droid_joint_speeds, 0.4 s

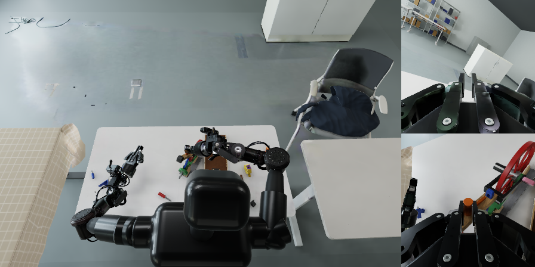R joints 92 -12 2 79 -15 9 -40, 424 64 231, 33 53 -78, 9 -84 -53, 14. L joints -14 43 -38 -70 77 31 -30, 469 334 171, 95 -31 0, -27 -83 50, 13. Camera -134 13 1267, 54 -1 -84, 1 -100 2

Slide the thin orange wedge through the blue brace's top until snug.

[0.03, -0.01, -0.04, 0.00, 0.02, 0.00, 0.02, 1.00, 0.00, 0.00, 0.00, 0.00, 0.00, 0.00, 0.00, 0.85]
